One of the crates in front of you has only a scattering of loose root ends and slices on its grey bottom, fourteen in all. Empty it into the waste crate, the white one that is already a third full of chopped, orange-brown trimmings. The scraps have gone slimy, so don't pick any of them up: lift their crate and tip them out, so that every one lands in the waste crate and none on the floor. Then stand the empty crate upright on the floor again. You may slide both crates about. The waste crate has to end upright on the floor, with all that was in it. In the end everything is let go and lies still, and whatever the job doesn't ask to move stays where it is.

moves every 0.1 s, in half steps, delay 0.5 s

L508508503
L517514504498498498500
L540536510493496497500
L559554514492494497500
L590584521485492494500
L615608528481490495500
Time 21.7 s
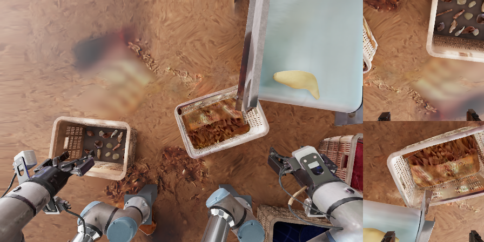C584 R577633239498587549400500496087 L406635233499588547400501495087

L636630533477488491500
L650644535475486492500
L657656536472484490500
L661662536472484490500
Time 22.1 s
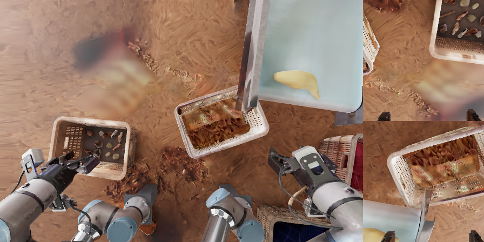C584 R577633239498587549400500496087 L411640234499589545400502494087

L660666534470482490500
L660670534470482490500
L656672532472484490500
L654676530472484490500
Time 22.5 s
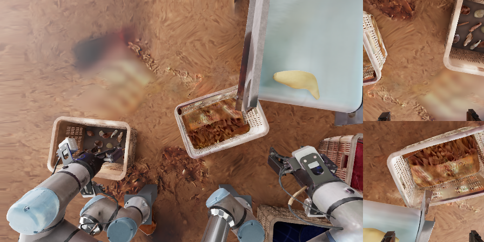C584 R577633239498587549400500496087 L425653238501593537401505489087

L648680529474484490500
L645684528475486492500
L639688527475486492500
L633692525477486491500
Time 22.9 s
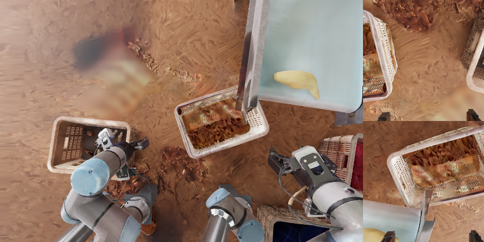C584 R577633239498587549400500496087 L447675243503597524402508481087

L622694523479488493500
L614696520481490493500
L597684516485492496500
L583672512490494497500
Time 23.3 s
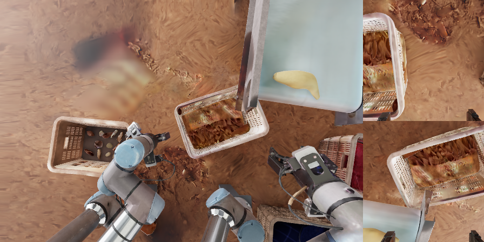C584 R577633239498587549400500496087 L465696247506599514404509474087

L564648509494496499500
L550628507
L535598503
L522574501
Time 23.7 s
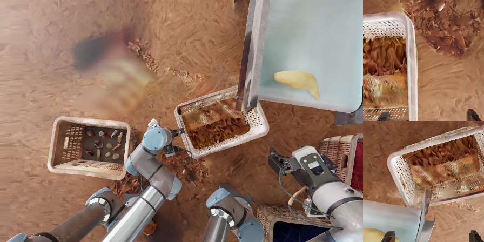C584 R577633239498587549400500496087 L480719250508599506406510468087

L514548500
L508528499
L504516499
L502508500
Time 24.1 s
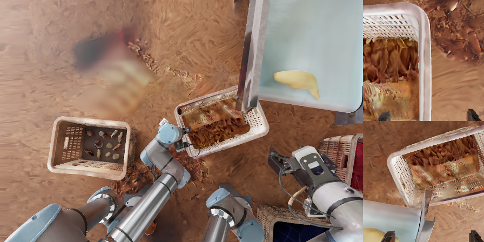C584 R577633239498587549400500496087 L487736251509600504406509466087

L500506500
L500504498
hold
hold
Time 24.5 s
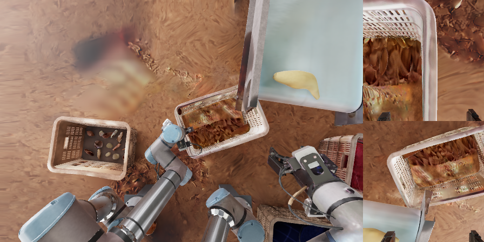C584 R577633239498587549400500496087 L489741251509600503406509466087

hold
hold
hold
L502510500
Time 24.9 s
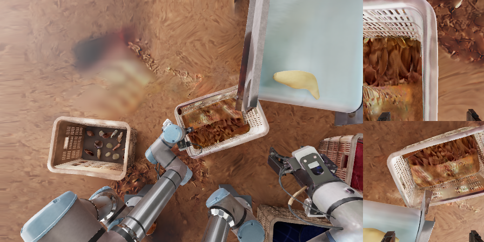C584 R577633239498587549400500496087 L489742251509600503406509466087

L502522500
L504556499500500498491
L504584499500500498491
L504600499500500498476
L504606499500500500476
L502594500500500500469
L502582498500500500470
L500564500500500500468
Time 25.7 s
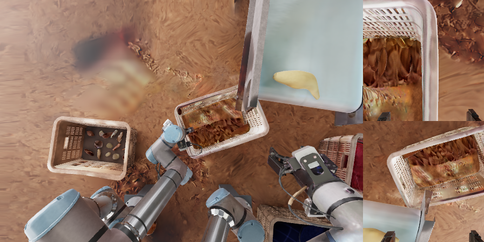C584 R577633239498587549400500496087 L489745251509600503406509466087

L500550500500500500470
L500534500500500500484
L500522500500500500485
L500512500
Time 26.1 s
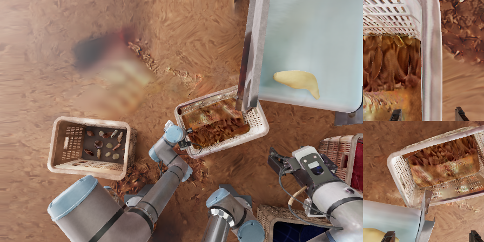C584 R577633239498587549400500496087 L490758251509600503406510466063

L500506500
hold
hold
hold
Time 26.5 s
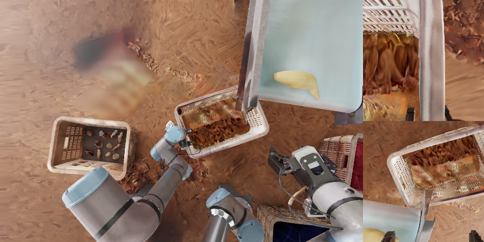C584 R577633239498587549400500496087 L490763251509600503406510466033

L500498500500500500486
L500498500500500500486
L500496500500500500467
L500496500500500500468
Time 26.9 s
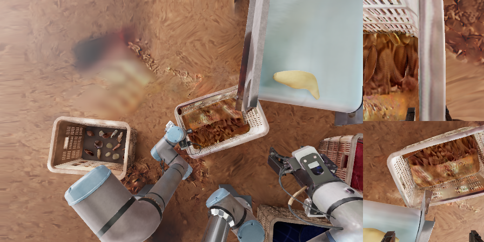C584 R577633239498587549400500496087 L490765251509600503406510466033

L502490502500500500477
L502488502500500500476
L502484502500500500476
L503478504
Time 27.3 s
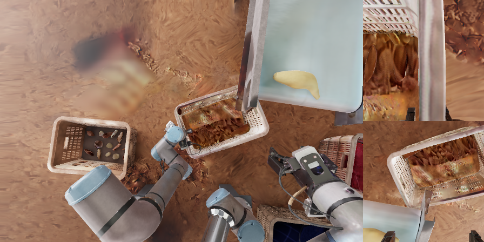C584 R577633239498587549400500496087 L489765251509600503406509466024

L503474504
L500500500
hold
L502502502
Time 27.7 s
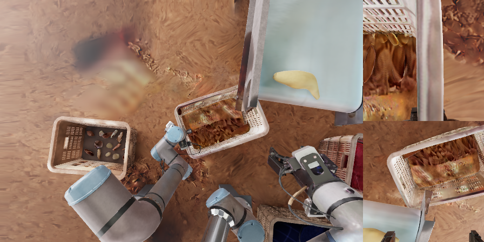C584 R577633239498587549400500496087 L489764250509600502406509466024

L505502503
L505510503
L505518503
L507516505
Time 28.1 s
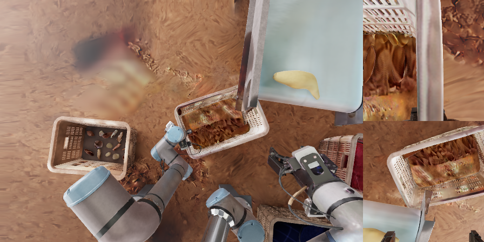C584 R577633239498587549400500496087 L489764250508600502406509466024

L507516505
L507516505
L505514507
L505514507
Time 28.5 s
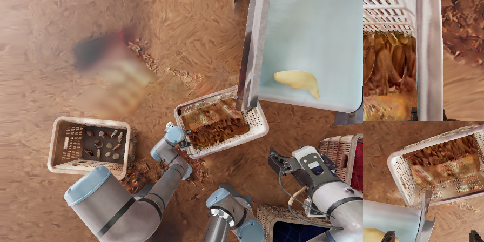C584 R577633239498587549400500496087 L489765250508600502406509466024

L503514510500502500490
L503512510
L501510510
L502510512
L500506512
